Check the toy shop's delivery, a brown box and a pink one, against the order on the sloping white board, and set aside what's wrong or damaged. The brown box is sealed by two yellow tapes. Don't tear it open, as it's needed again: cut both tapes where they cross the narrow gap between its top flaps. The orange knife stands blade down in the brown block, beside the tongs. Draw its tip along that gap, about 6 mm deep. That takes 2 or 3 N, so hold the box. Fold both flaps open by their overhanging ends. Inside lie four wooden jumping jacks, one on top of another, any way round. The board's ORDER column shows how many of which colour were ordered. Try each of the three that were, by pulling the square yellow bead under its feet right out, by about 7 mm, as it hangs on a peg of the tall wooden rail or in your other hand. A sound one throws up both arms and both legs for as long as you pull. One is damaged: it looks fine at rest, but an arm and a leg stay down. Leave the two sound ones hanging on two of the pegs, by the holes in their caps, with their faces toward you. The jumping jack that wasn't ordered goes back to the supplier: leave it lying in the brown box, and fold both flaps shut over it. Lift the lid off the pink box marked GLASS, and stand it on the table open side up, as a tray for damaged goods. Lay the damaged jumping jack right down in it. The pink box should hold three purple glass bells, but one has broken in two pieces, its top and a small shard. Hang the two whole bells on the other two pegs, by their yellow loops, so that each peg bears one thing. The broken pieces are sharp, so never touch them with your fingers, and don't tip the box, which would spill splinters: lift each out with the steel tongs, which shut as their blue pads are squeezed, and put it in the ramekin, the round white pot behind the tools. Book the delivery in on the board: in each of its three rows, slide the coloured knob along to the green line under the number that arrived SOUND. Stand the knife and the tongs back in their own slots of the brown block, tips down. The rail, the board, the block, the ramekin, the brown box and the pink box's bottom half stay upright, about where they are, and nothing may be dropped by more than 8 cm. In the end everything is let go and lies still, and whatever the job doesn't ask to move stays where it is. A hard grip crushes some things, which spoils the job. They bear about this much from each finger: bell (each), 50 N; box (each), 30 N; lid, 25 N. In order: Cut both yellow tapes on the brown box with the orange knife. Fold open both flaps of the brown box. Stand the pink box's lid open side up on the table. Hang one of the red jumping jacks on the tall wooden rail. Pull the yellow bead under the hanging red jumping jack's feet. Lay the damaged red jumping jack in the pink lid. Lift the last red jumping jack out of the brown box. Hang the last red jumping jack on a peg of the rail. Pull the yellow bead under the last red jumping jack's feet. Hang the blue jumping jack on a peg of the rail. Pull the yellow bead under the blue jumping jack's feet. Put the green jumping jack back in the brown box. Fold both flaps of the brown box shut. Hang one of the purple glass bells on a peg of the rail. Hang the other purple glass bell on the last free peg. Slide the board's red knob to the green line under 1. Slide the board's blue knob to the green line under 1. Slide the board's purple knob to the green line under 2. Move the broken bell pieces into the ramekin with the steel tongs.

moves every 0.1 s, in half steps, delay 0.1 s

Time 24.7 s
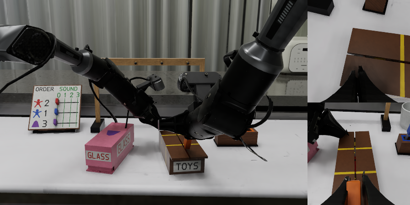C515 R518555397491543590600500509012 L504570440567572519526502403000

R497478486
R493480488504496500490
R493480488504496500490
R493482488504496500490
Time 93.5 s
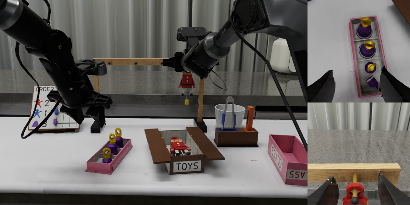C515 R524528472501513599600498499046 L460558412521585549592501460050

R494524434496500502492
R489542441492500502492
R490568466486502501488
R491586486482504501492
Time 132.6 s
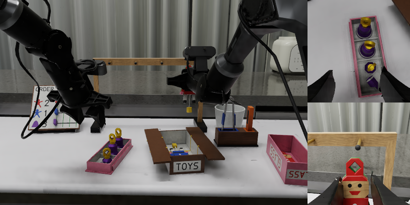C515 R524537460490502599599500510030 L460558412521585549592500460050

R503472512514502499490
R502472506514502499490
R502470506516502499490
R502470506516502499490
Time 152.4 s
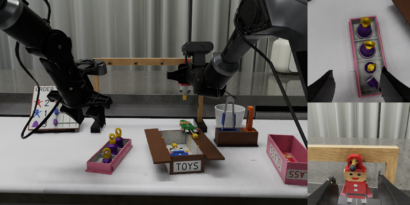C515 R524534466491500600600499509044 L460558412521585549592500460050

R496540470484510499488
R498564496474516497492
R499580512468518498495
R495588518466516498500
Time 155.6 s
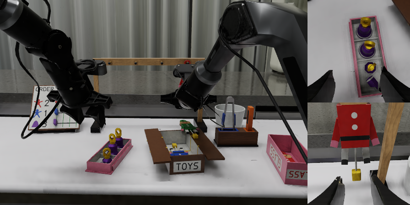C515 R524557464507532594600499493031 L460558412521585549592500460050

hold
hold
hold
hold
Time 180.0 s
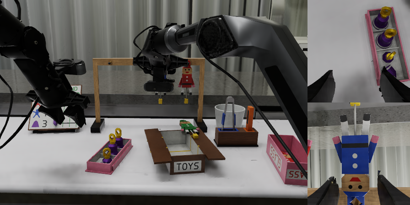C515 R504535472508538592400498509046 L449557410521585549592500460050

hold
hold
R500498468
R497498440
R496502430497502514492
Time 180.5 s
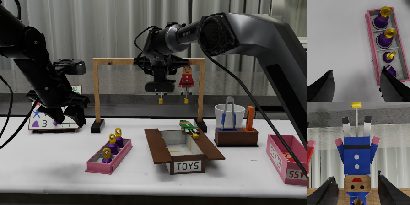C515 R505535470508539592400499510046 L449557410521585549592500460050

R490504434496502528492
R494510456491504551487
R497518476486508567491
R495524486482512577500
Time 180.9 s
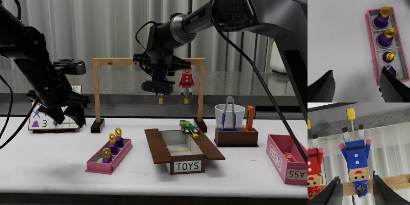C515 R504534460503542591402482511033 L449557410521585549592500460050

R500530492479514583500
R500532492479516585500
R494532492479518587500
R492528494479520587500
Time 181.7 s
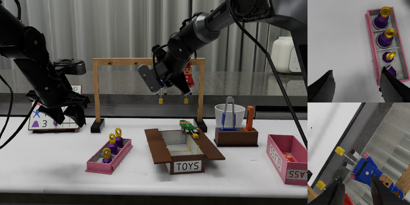C515 R505542458482553583451422539030 L449557410521585549592500460050

R484518505485530593500
R486514507487532593500
R486512509489536595500
R489512513491540593500
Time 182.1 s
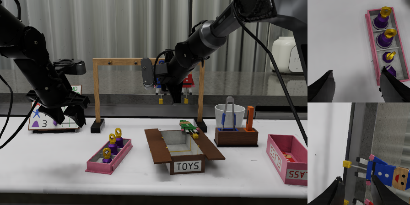C515 R504546457474552582493415552030 L449557410521585549592500460050

R491512515493542591500
R495514518493546589500
R499516520495550586500
R503518522497552586500
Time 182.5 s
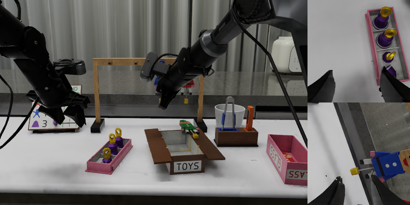C515 R503549457472545584544428553030 L449557410521585549592500460050

R503516520497554586500
R507516522499556584500
R509516522499560582500
R513518521500562578500
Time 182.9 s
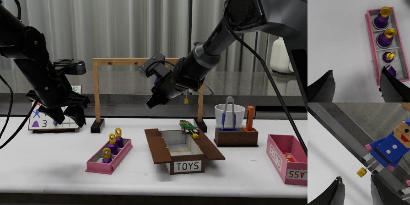C515 R502551459476540589577451542030 L449557410521585549592500460050

R515518521502564576500
R518520527506562572500
R518522531508560566500
R519516525506544544500
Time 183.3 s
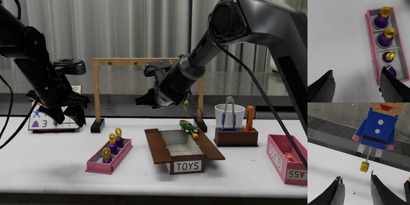C515 R502556461490536593598485516030 L449557410521585549592500460050

R519508515505528524500
R517498509507518510500
R514492507506514506500
R512494505506512506500
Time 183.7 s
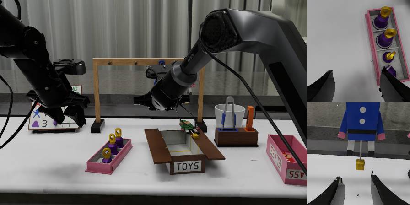C515 R503558463497535594600498505030 L449557410521585549592500460050

R512496503506510504500
R510496503504508502500
R506498502
hold
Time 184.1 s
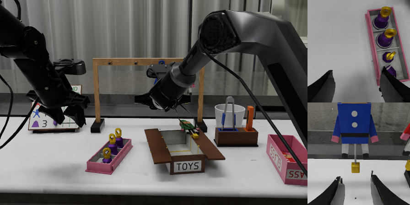C515 R504558464500533595600499500030 L449557410521585549592500460050

hold
hold
hold
R501506518
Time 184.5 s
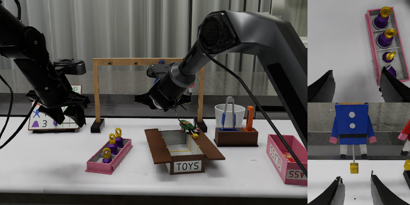C515 R504557464501532595600500499030 L449557410521585549592500460050

R504510530
R504514536
R505514526
R507512524
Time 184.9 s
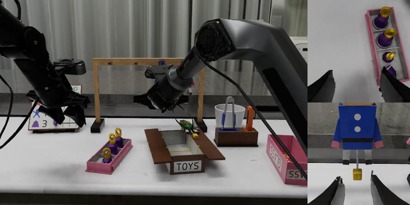C515 R503558468501531595600499499030 L449557410521585549592500460050

R505508520
R503508520
R503506520
R503506520
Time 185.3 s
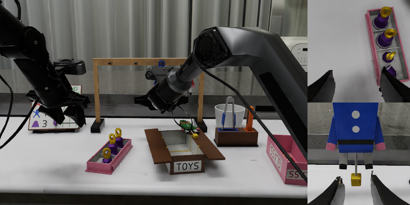C515 R503560471501531595600498499030 L449557410521585549592500460050

R503506520
R505504516
R505502510
R504500506
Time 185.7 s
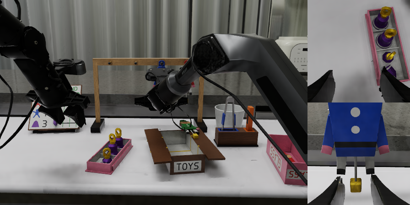C515 R504561473502531595600498499030 L449557410521585549592500460050

R502498504
hold
hold
hold
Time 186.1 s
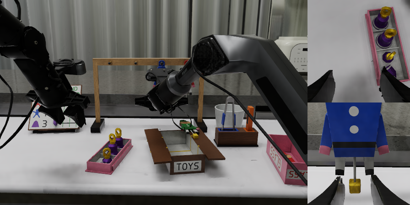C515 R504561474502532595600498499030 L449557410521585549592500460050

hold
R502496502
R500494500
R500494500
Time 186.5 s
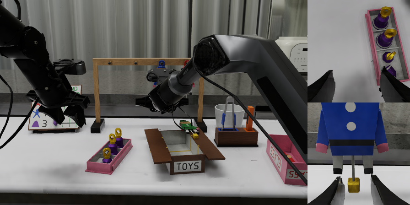C515 R504562474501533594600499500030 L449557410521585549592500460050

R500494500
R500494500
R500494500
R500494500502500500492
R500496500500500500492
R500498500500500500485
R500500500500500500486
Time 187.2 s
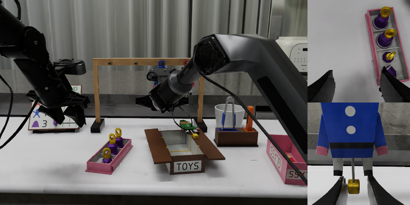C515 R504562474500533595600499500021 L449557410521585549592500460050

R500500500500500500489
R500500500500500500492
R500500500500500500492
R500500500500500500495
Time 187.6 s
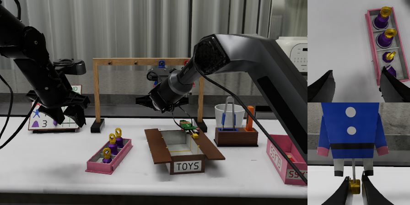C515 R504561474500533595600499500011 L449557410521585549592500460050

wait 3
R500508500
R500512500
R498516500
R500520500
R500526500
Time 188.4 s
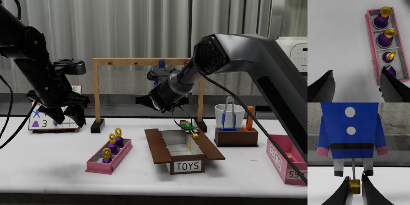C515 R504561474500532595600500500011 L449557410521585549592500460050

R500530500
R502528498
R502528498
R502528498
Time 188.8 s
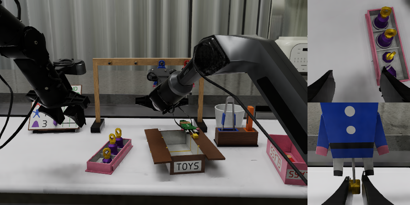C515 R504562474499531595600501500011 L449557410521585549592500460050

R502526498
R502526498
R502528498
R502524498
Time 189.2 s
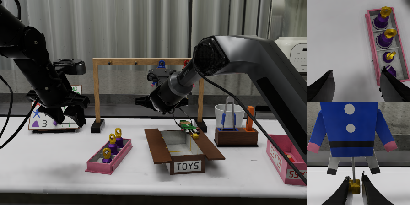C515 R504562474500531595600500500011 L449557410521585549592500460050

R500518498
R500512498
R498510498
R498510498
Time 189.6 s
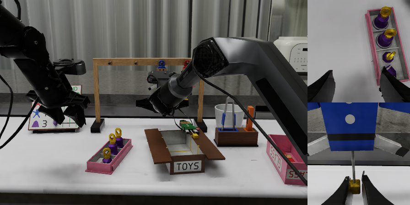C515 R504563474501531595600499500011 L449557410521585549592500460050

R498510498
R500510498
R500508498
R500508498
R500508498
R500508498
R500508498
R500508498
R500506498
R500506498
R500506498
R500506498
R500506498
R500506498
R498506498
R500504498
R500504498
R500504498
R500504498
R500504500
R500504500
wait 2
R500490498
R500476498
R500478498500500500520
R498480500500500502520
R496476502504500502513
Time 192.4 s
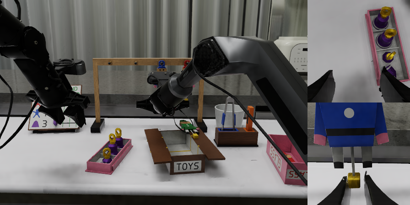C515 R505566473501535594600498499023 L449557410521585549592500460050

R499448510510500501500
R499430514516500501500
R499426516516500503500
R495422486514500503500
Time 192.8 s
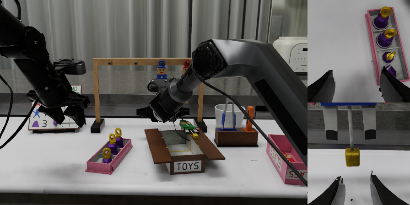C515 R505570472501538592600498500029 L449557410521585549592500460050

R495424454512500503500
R497444450510500501500
R505468452498492506521
R516482457486482509521
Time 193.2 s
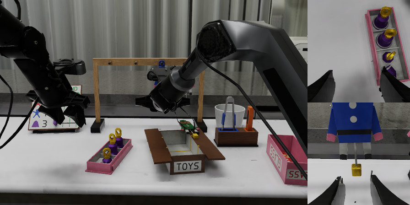C515 R504560466499534594600500501034 L449557410521585549592500460050

R526488461477476511511
R532492464471474514500
R536500466464476510500
R538508464460478508500
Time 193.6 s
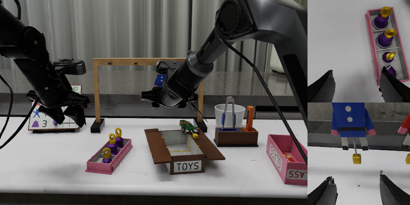C515 R506557460484545588599507515050 L449557410521585549592500460050

R538512462458482502500
R538516462456486500500
R540522464454492495500
R540522468455498488500
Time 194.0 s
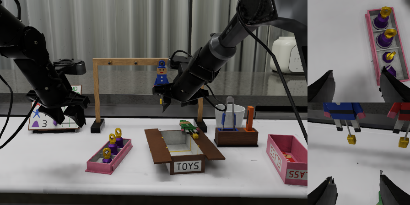C515 R511558453473563573596512525050 L449557410521585549592500460050

R529512480469502492500
R523512485473504491500
R519514487475506489500
R519516487475506489500
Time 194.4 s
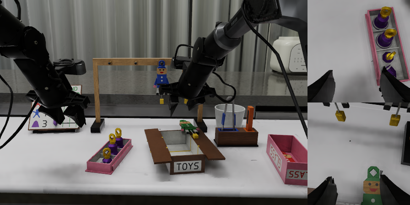C515 R516559449478577560597509524050 L449557410521585549592500460050

R516520491482506493500
R512526491484506493500
R510530491484508493500
R512530491481508489500
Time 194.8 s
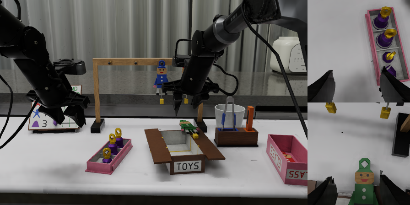C515 R519559447484583554598504522050 L449557410521585549592500460050

R511530489481508489500
R507528490481506491500
R502526492486506495500
R498524494490504499500
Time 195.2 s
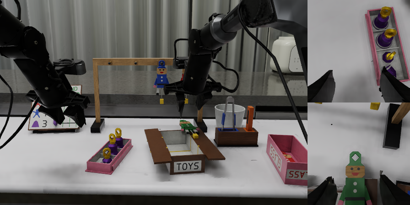C515 R522560446492587548598499518050 L449557410521585549592500460050

R496524496492502500500
R494524496494502502500
R494522496494502502500
R494518496
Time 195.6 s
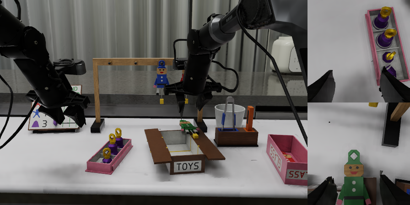C515 R522561446493588547598498518050 L449557410521585549592500460050

R496512496
R496506498
hold
hold
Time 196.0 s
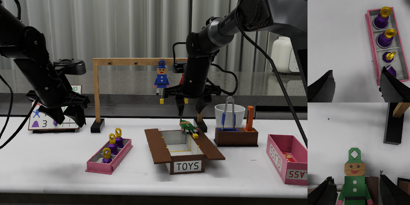C515 R522562445493589546598499517050 L449557410521585549592500460050

hold
hold
R500512506
R501524514
R501530520
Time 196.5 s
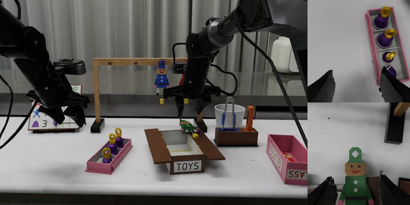C515 R522564446493589545599499517050 L449557410521585549592500460050

R501528522
R499520522
R501510518
R501506516
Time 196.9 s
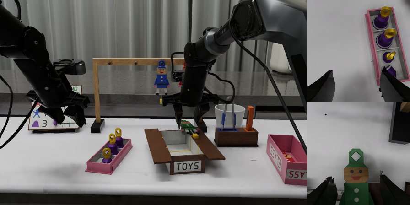C515 R521569447493590543599499517050 L449557410521585549592500460050

R501504516506502502500
R501506518
R503508518
R501508516
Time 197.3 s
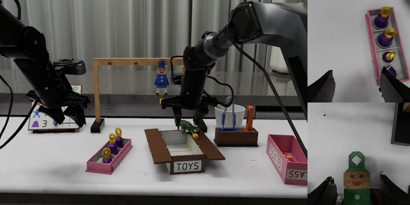C515 R521572448493590544599500517050 L449557410521585549592500460050

R503502514
R503496512
R505492512
R505490510
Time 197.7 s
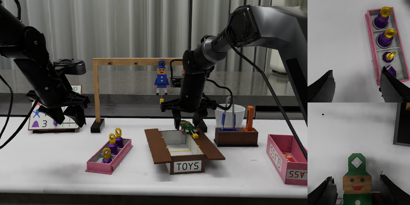C515 R520573449493590543599500516050 L449557410521585549592500460050

R505490510
R505492510
R504492508
R504494506
R504494504502500500492
